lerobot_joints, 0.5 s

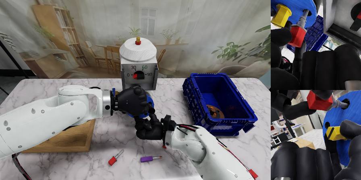R joints -79 -67 61 -79 132 39 -21, 495 -29 146, 92 28 27, 17 -92 35, 16, tips -10 -144 194, -1 -160 185, -30 -138 95, -13 -136 83, 2 -128 80. L joints 40 -51 -20 -93 95 -19 21, 475 -29 202, 41 -18 -89, 24 -93 29, 16, tips -28 155 182, -18 167 177, -29 139 86, -18 136 76, 1 130 70. Camera 166 -11 624, 68 0 -73, 0 -100 0
{"right_j1.pos": -79.2, "right_j2.pos": -67.3, "right_j3.pos": 60.5, "right_j4.pos": -78.9, "right_j5.pos": 132.2, "right_j6.pos": 38.8, "right_j7.pos": -21.0, "right_grip.pos": 18, "right_thumb_x.pos": -10.0, "right_thumb_y.pos": -143.6, "right_thumb_z.pos": 194.1, "right_index_x.pos": -1.3, "right_index_y.pos": -160.3, "right_index_z.pos": 185.5, "right_middle_x.pos": -29.7, "right_middle_y.pos": -137.6, "right_middle_z.pos": 94.6, "right_ring_x.pos": -13.3, "right_ring_y.pos": -136.5, "right_ring_z.pos": 82.5, "right_little_x.pos": 1.9, "right_little_y.pos": -128.4, "right_little_z.pos": 80.2, "left_j1.pos": 40.3, "left_j2.pos": -50.8, "left_j3.pos": -19.7, "left_j4.pos": -93.3, "left_j5.pos": 94.9, "left_j6.pos": -19.0, "left_j7.pos": 20.5, "left_grip.pos": 17, "left_thumb_x.pos": -27.5, "left_thumb_y.pos": 155.1, "left_thumb_z.pos": 182.2, "left_index_x.pos": -18.2, "left_index_y.pos": 167.0, "left_index_z.pos": 177.3, "left_middle_x.pos": -29.0, "left_middle_y.pos": 139.1, "left_middle_z.pos": 85.7, "left_ring_x.pos": -17.9, "left_ring_y.pos": 136.1, "left_ring_z.pos": 75.8, "left_little_x.pos": 1.0, "left_little_y.pos": 130.4, "left_little_z.pos": 69.7}

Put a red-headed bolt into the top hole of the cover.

{"right_j1.pos": -79.2, "right_j2.pos": -67.3, "right_j3.pos": 60.5, "right_j4.pos": -78.9, "right_j5.pos": 132.2, "right_j6.pos": 38.8, "right_j7.pos": -21.0, "right_grip.pos": 0, "right_thumb_x.pos": -10.4, "right_thumb_y.pos": -143.8, "right_thumb_z.pos": 194.1, "right_index_x.pos": -1.5, "right_index_y.pos": -160.6, "right_index_z.pos": 185.7, "right_middle_x.pos": -29.8, "right_middle_y.pos": -137.6, "right_middle_z.pos": 94.6, "right_ring_x.pos": -13.3, "right_ring_y.pos": -136.5, "right_ring_z.pos": 82.5, "right_little_x.pos": 1.8, "right_little_y.pos": -128.5, "right_little_z.pos": 80.1, "left_j1.pos": 39.4, "left_j2.pos": -52.5, "left_j3.pos": -19.4, "left_j4.pos": -89.7, "left_j5.pos": 95.5, "left_j6.pos": -19.1, "left_j7.pos": 22.5, "left_grip.pos": 0, "left_thumb_x.pos": -27.6, "left_thumb_y.pos": 155.1, "left_thumb_z.pos": 182.3, "left_index_x.pos": -18.3, "left_index_y.pos": 167.1, "left_index_z.pos": 177.4, "left_middle_x.pos": -29.0, "left_middle_y.pos": 139.1, "left_middle_z.pos": 85.6, "left_ring_x.pos": -18.0, "left_ring_y.pos": 136.1, "left_ring_z.pos": 75.8, "left_little_x.pos": 1.0, "left_little_y.pos": 130.5, "left_little_z.pos": 69.6}
